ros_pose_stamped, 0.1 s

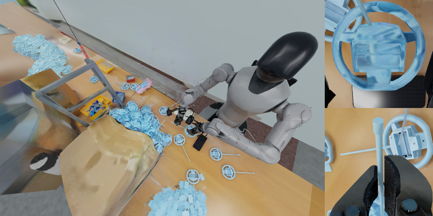R 460 -232 190, 61 27 -75, -48 -63 -62, 4. L 394 -127 202, 10 -49 -86, -98 -19 0, 77. Camera 810 -7 1143, -33 -39 -86, -76 65 0
right_pose: {position: {x: 0.4598, y: -0.2318, z: 0.1899}, orientation: {x: -0.866, y: 0.350, z: -0.250, w: 0.255}}
right_gripper: {position: 0.0045}
left_pose: {position: {x: 0.3939, y: -0.1274, z: 0.2017}, orientation: {x: 0.744, y: -0.615, z: 0.201, w: 0.166}}
left_gripper: {position: 0.0769}

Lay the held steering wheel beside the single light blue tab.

right_pose: {position: {x: 0.4599, y: -0.2315, z: 0.1900}, orientation: {x: -0.866, y: 0.350, z: -0.249, w: 0.254}}
right_gripper: {position: 0.0000}
left_pose: {position: {x: 0.3960, y: -0.1310, z: 0.1819}, orientation: {x: 0.745, y: -0.615, z: 0.198, w: 0.165}}
left_gripper: {position: 0.0775}
